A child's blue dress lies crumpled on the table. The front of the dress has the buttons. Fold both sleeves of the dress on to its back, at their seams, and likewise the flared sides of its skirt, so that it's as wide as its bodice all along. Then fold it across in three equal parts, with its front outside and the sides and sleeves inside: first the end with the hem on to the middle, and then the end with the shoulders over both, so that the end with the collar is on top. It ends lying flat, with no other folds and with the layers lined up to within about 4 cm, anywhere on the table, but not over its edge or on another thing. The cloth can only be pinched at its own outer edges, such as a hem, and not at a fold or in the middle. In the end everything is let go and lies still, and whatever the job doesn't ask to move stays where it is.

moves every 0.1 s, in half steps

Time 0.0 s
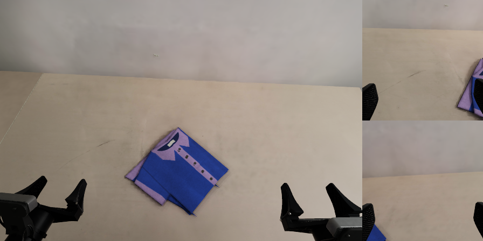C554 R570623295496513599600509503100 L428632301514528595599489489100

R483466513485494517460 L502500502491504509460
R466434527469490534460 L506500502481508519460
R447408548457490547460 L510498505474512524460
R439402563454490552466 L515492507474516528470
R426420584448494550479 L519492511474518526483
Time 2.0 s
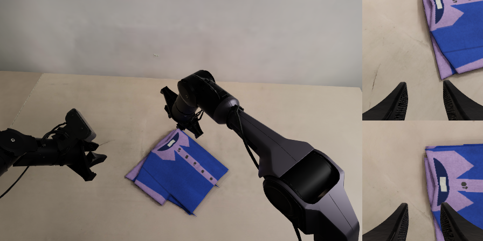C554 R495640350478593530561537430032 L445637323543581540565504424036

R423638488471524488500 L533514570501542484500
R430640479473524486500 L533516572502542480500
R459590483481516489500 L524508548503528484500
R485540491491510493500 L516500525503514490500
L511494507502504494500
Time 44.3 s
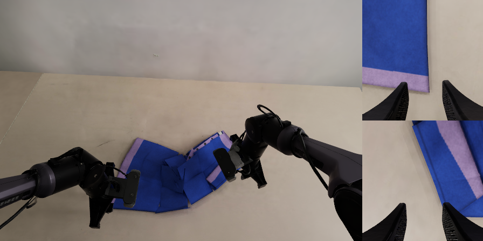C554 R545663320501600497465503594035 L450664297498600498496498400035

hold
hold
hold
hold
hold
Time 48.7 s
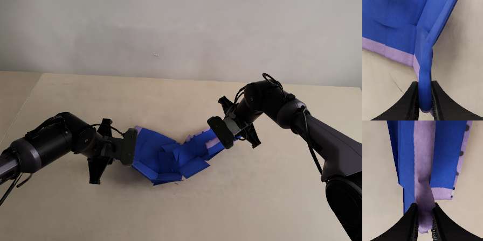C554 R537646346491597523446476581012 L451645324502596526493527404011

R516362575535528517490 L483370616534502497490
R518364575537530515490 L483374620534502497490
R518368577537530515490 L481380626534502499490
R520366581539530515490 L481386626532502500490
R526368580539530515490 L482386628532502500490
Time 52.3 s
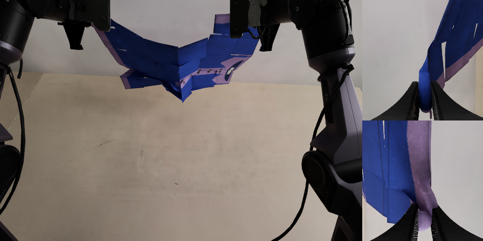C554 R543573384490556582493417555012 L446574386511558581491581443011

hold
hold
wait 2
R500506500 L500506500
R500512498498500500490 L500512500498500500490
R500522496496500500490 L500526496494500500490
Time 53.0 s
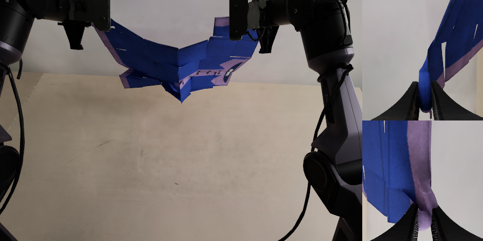C554 R543576384490558581492418557012 L446575386511558581491582443011

R500524494 L500538494492500501490
R497536492496500500490 L499556492490500501490
R497548492494500500490 L501568492488500501490
R497564486490498501490 L501582488486500501490
R497578482488498499490 L501594484484500501490
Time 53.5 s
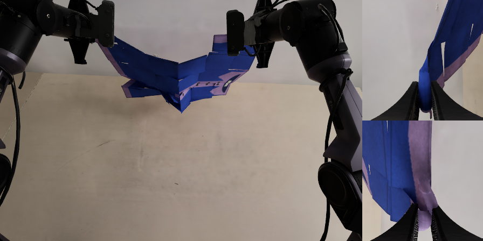C554 R543588381491564576491423564012 L445587383510564576490577437011

R496588468486498499490 L500604470482500501490
R493594456486498501490 L501610456482500503490
R491588440486498501490 L501604440482500503490
R489578429490498501490 L501594428482500503490
R490566417490500501490 L502582416482502503490
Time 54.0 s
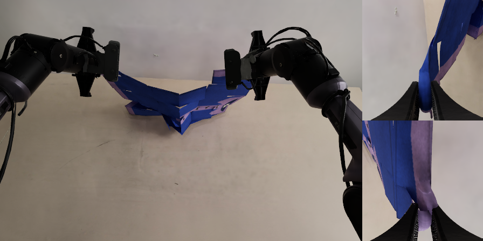C554 R545606372492573568491432573012 L445606374510572568490569428011

R487560411492498501490 L501574408482502503490
R489556407492498501490 L501572404482502505490
R491556404492498501490 L501572402482500505490
R491560402490500501490 L500574400478500506490
R490562398488502499490 L498574396474498506490
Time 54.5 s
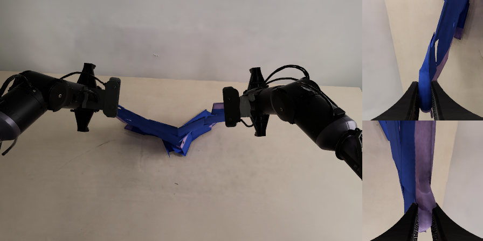C554 R544619352493579561491438578012 L445619354508580560489560421011

R492568388486502499490 L497580384466498507490
R491574380486502499490 L496588372460496507490
R492578374484504499490 L494596362455496509490
R492582372482504499490 L493598358453496510490
R492584374478506500490 L493600358453494510490
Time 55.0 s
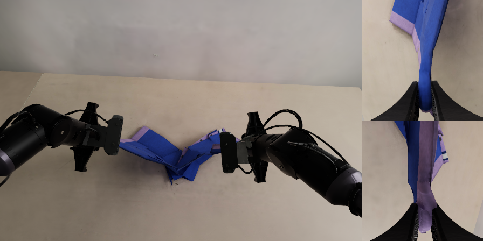C554 R543636324496586550492449586012 L445635328505592539490539408011

R492588374474508500490 L493602358453492510490
R493588380472508500490 L492600364451492510490
R497588384470510498490 L492596372450492508490
R500586398468510496490 L495590386454490505490
R499582408468512498490 L496588396456490505490
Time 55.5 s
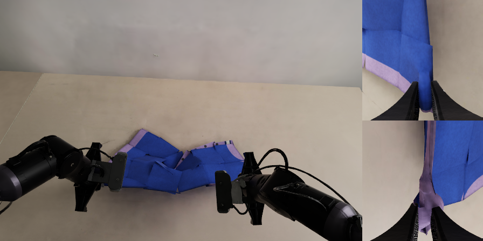C554 R542652303499594535497465594012 L445652305501599513495513401011

R501568428472510498490 L496572418464492507490
R500556442476510500490 L495556440472494506490
R499536464484506499490 L497536462482496503490
R498522476490502501490 L496524474486498503490
R499516482494500500490 L494516478488500505490
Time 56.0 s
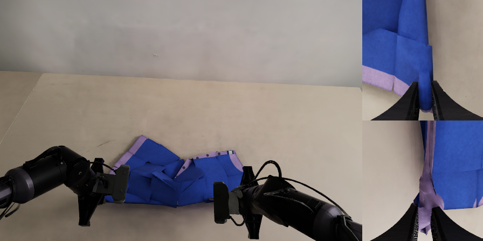C554 R542658296501597525502475597012 L445659298500600502499502400011

R499512484 L493514481490502505490
R501512484 L493512481490502505490
R501512486 L493512481490502505490
R501510488 L495510482492502505490
R499506492 L495508486494502502490
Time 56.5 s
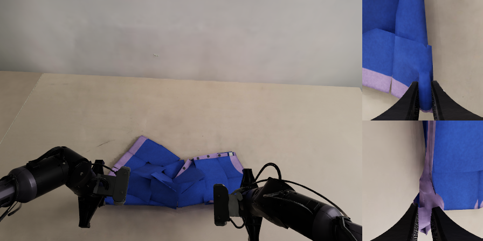C554 R542660294501597523502477597012 L445660297499600500499500400011

R500504496 L497504492
L498502496
hold
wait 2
R500490524488500499490
R500482550478500500490
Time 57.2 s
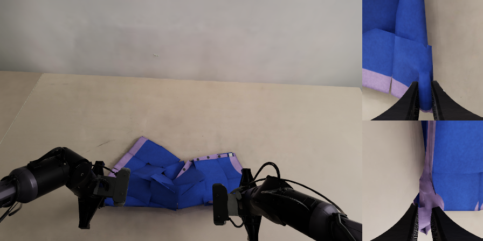C554 R541660296501598520501480598012 L445661296499600499499499400011

R499486568472500500490
R501496568470500500490
R503514562472498500490
R504526556474498500490
R503518536484498499490
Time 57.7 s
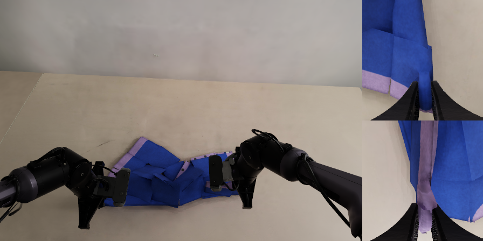C554 R540662309501600502501498600012 L445661296499600499499499400011

R503506518492500501490
R504500504
R504498500
R504498500
R506498500
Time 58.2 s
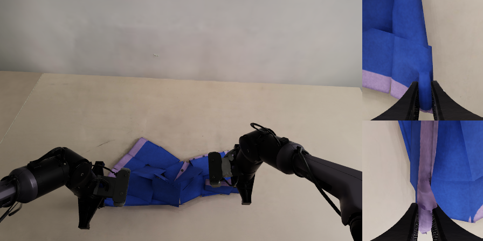C554 R540663311500600500501500600012 L445661296499600499499499400011

R504500500
hold
hold
hold
R501494512500500500525
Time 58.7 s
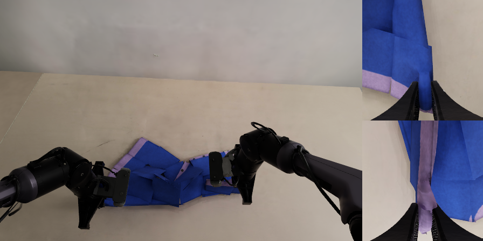C554 R541663311500600499502501600014 L445661296499600499499499400011

R500490522500500500525
R499452536500500500518
R495416544
R490422547500526502495
R486448547500554506494
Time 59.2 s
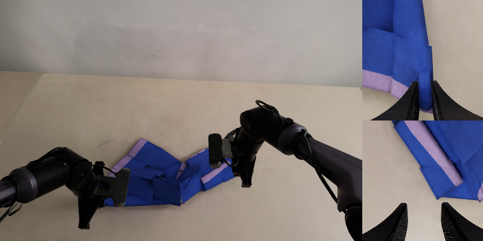C554 R540653318500600499504501600033 L445661296499600499499499400011

R482478552499578508500
R478494558499586508500
R475498562499590510500
R473498566499590510500
R473498566499590510500
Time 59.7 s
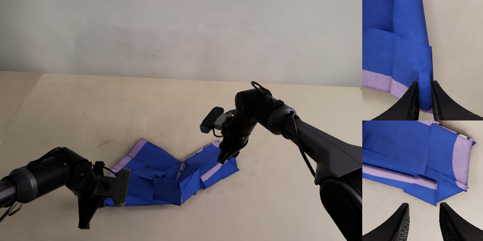C554 R535652331494600499562504578030 L445661296499600499499499400011

R471498568501590510500
R473496566501590510500
R473496568501590510500
R473496568501590510500
R473496568501590510500
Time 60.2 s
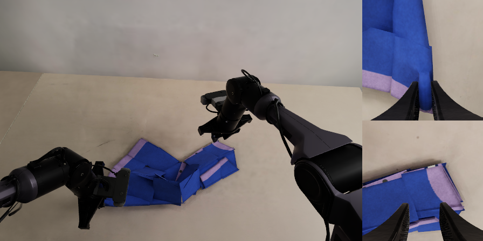C554 R529654345489599504596509527030 L445661296499600499499499400011

R481494546500562506500
R492492523500532502500
R496492506502510500500
R498492502
R498492502
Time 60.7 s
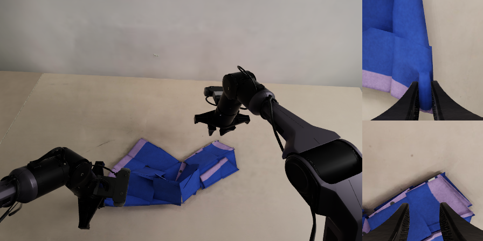C554 R527654349489599505599511507030 L445661296499600499499499400011

R498492502
R498492500
R498492500
R500494502
R500494502
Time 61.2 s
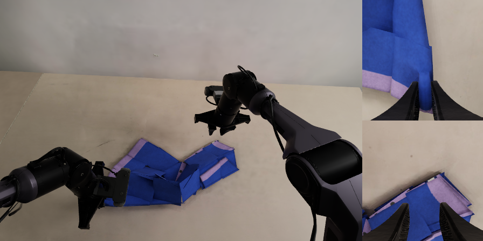C554 R528653349489599506599511506030 L445661296499600499499499400011

hold
hold
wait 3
L500488502504504502490
L502474504506508506490
L503442510517516511490
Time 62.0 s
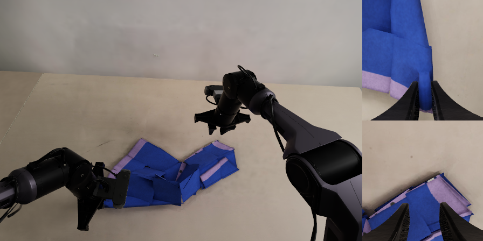C554 R528653349489599506599511507030 L445660295498600498497498400011

L506410522527526516490
L508390531533530518490
L509382535536532519490
L511392537543532515490
L511404537549534508490
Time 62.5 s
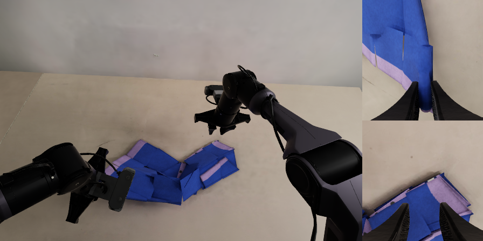C554 R527653349489599506599511507030 L447640300487597522472518406011

L515410541553538506490
L519410545553540506490
L524406550551542508490
L526404552551542510490
L526410548545538511490
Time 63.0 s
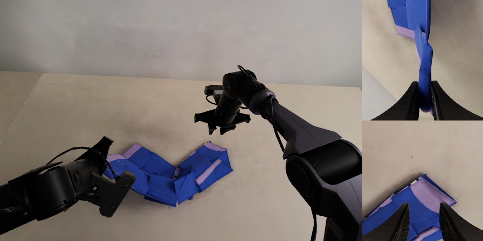C554 R527653349489599506599511507030 L451625308492584554444541428011

L523418542539534511490
L517436533529524508490
L514448525520518504490
L509462515514510501490
L509472509510506497490
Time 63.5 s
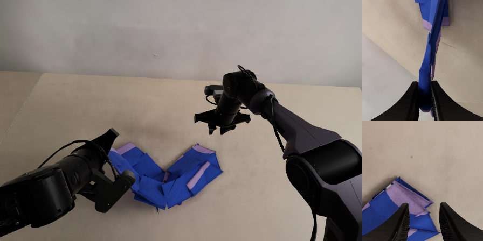C554 R527653349489599506599511507030 L453617312495576565432545442011

L507476508508504495490
L505478508508502495490
L505478508508502495490
L507478508508502495490
L506482506506502496490
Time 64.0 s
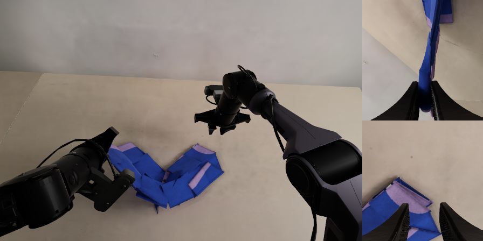C554 R527653349489599506599511507030 L453615313496574567431547444011

L504490502
L502496500
hold
hold
hold
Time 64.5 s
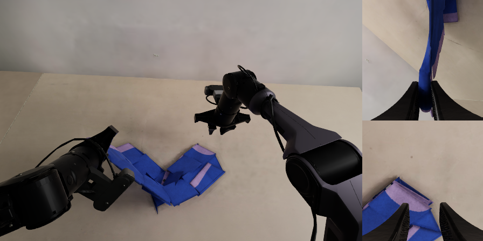C554 R527653349489599506599511507030 L454614313497573568431548445011

hold
hold
hold
hold
hold
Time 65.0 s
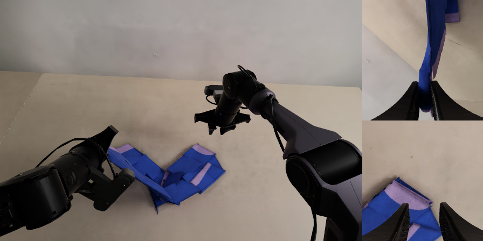C554 R527653349489599506599511507030 L454614313497573568432548445011

hold
hold
hold
hold
hold
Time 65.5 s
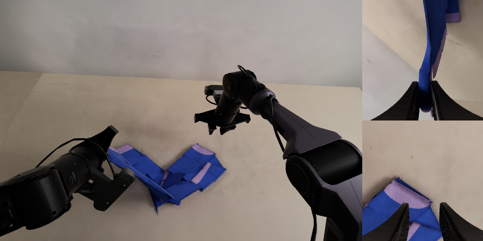C554 R527653349489599506599511507030 L454614313497573568432548445011

hold
hold
hold
hold
hold
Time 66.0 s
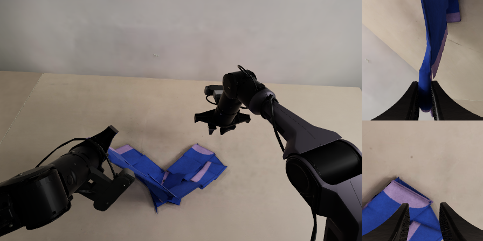C554 R527653349489599506599511507030 L454614313497573568432548445011

hold
hold
hold
hold
hold
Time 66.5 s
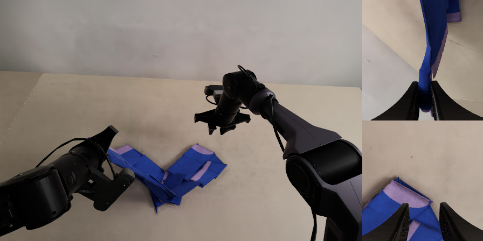C554 R527653349489599506599511507030 L454614313497573568432548445011

hold
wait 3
R497504490500470498506
R493508481502438496506
R490512473504414494500
R487516467502406494500
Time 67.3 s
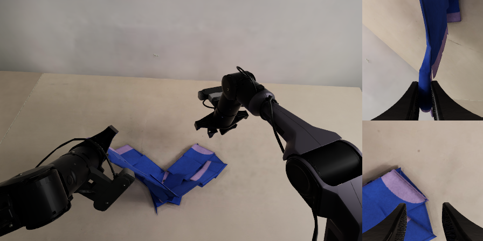C554 R527654347490599505592508538035 L454614313497573568432548445011

R487518465502404496500
R485516467502404496500
R485516467502404496500
R485516467502404496500
R485516465502404496500
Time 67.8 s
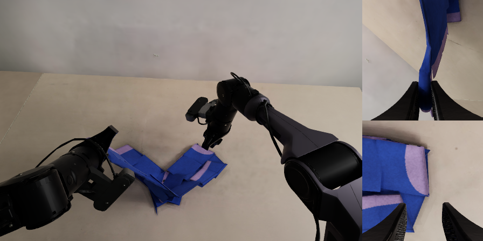C554 R525656342492600500549504587035 L454614313497573568432548445011

R485516465502404496500
R487516467502404496500
R487516467502404496500
R490516469502404494500
R490516469504404494500
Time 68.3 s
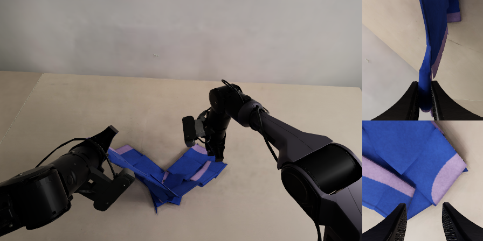C554 R522658337495600497491503600035 L454614313497573568432548445011

R492516469504404494500
R492518471504404494500
R492518473504404494500
R492518473504404496500
R495512482504434498500
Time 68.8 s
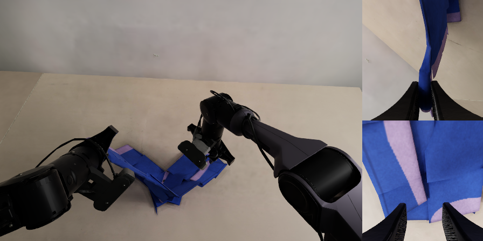C554 R520661331500600497431503572035 L454614313497573568432548445011

R497508490502464498500
R500506496502488500500
R502506498
R502506498
R504506498
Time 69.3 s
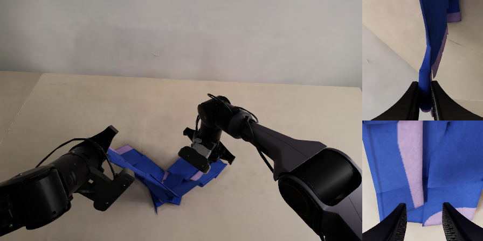C554 R519661330501600499421501561035 L454614313497573568432548445011

R502504498
hold
hold
hold
R502506500
R502512498
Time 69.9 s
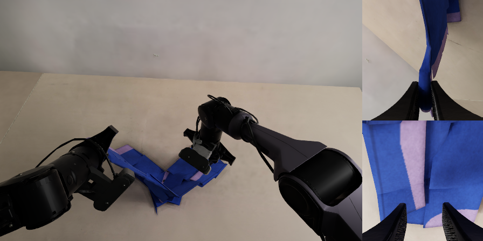C554 R519662330501600498420501560035 L454614313497573568432548445011

R502514498
R502516500
R502518500
R502518500498498500500
R504520498
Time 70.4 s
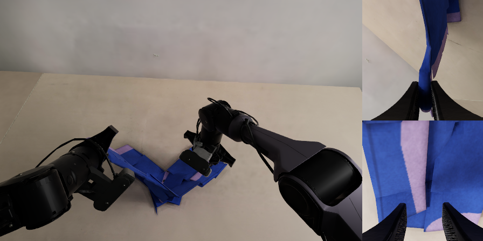C554 R519664330500600499420501560035 L454614313497573568432548445011

R504522498
R504524496
R504524498
R504526498
R504524498
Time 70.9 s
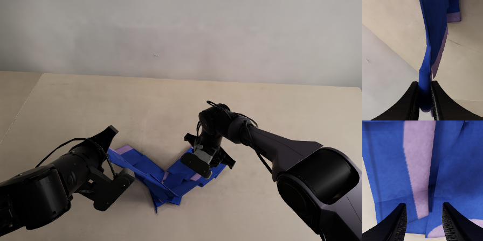C554 R519667329501600499419501559035 L454614313497573568432548445011

R504524498
R504524500
R504524500
R504524500
R504526498
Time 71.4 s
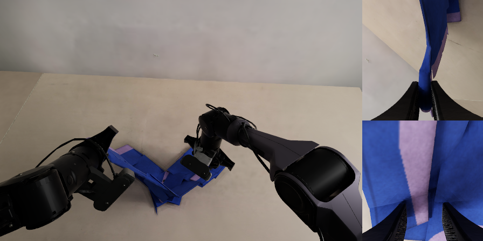C554 R519670329500600499419501559035 L454614313497573568432548445011

R504524500
R504524500
R502526500
R502524498
R504526498
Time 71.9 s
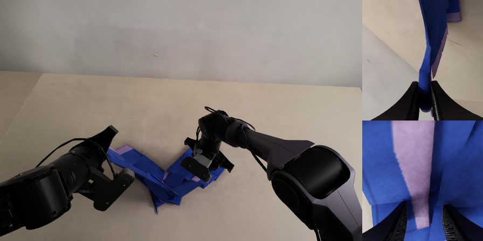C554 R520673329501600499419501558035 L454614313497573568432548445011

R504526498
R504528496
R504524496
R504522496
R504522496496502498464
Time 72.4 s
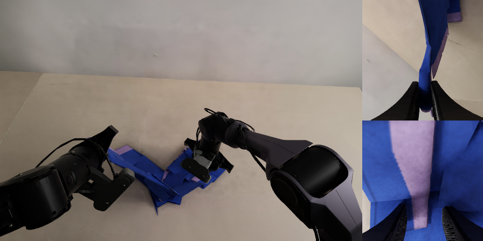C554 R520674329500600500419500559028 L454614313497573568432548445011

R500500500500500500464
R500500500500500500480
R502502500500500500489
R502502500500500500489
R502502500500500500489
